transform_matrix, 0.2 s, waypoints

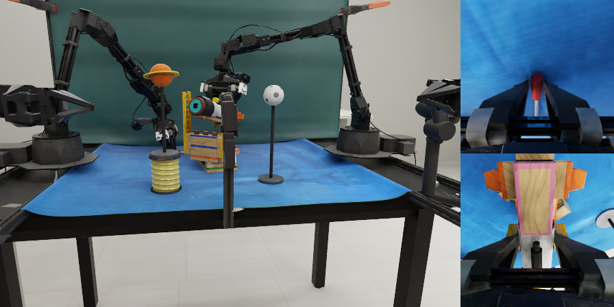R 63 -16 174, -19 12 -97, -57 -82 1, 43. L 223 150 13, -4 -23 -97, 98 -20 1, 15. Camera -979 107 274, 96 -14 -22, -15 -99 0
right matrix: 0.802 -0.567 -0.187 0.063 -0.555 -0.823 0.120 -0.016 -0.223 0.008 -0.975 0.174; gripper: 0.043
left matrix: 0.195 0.980 -0.037 0.223 0.952 -0.198 -0.233 0.150 -0.236 0.010 -0.972 0.013; gripper: 0.015

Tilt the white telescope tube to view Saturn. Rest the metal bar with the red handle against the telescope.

right matrix: 0.799 -0.574 -0.180 0.069 -0.557 -0.819 0.138 -0.018 -0.227 -0.010 -0.974 0.180; gripper: 0.032
left matrix: 0.190 0.981 -0.037 0.224 0.953 -0.194 -0.232 0.152 -0.235 0.009 -0.972 0.012; gripper: 0.004
